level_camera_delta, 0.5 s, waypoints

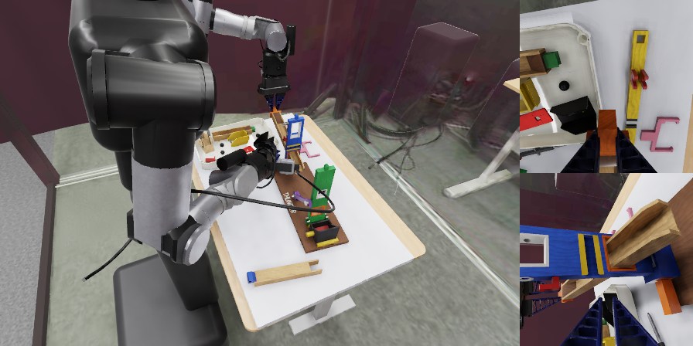R 61 697 758, 52 37 77, -2 91 -42, 12. L 55 691 1010, 1 100 -5, 96 1 26, 16. Camera 821, 0 72 69, 100 0 0

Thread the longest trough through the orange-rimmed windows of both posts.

R500500500500500500499 L503502487500500500484
